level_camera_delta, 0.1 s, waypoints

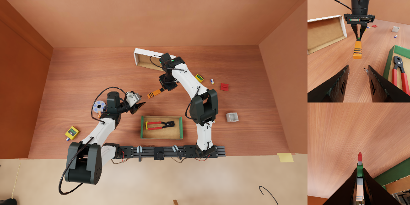R 68 792 343, -15 99 -8, 52 1 -85, 11. L -72 764 254, 77 42 48, 53 0 -85, 42. Camera 878, 0 95 30, 100 0 0

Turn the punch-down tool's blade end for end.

R498499499500500501489 L501497502501500500499
